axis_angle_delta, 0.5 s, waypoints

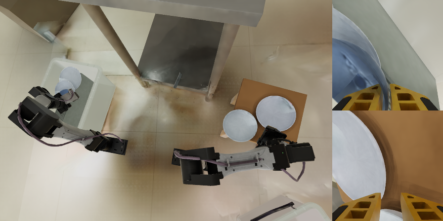R 165 -511 341, 55 -16 -82, -79 21 -57, 19. L 191 545 199, 23 25 -94, -67 -67 -33, 5. Camera 31 -214 1126, 21 17 -96, 17 -98 -14

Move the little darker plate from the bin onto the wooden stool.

right position: -0.3 -0.6 2.6; rotation: -0.75 -0.64 0.16 3.3; gripper: 2.0
left position: 0.2 0.6 6.9; rotation: 0.64 -0.77 -0.01 3.7; gripper: 0.0
